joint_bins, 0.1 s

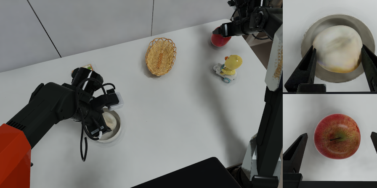R joints -21 130 -110 29 11 -12, 520 -504 77, 63 -6 -77, -9 -100 1, 91. L joints -40 122 -105 59 -10 42, 296 47 67, 4 -30 -95, -99 -12 0, 55. Camera 67 3 663, 43 -14 -89, -31 -95 0

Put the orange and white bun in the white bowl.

128 129 131 124 128 128 255 128 128 135 122 128 128 42
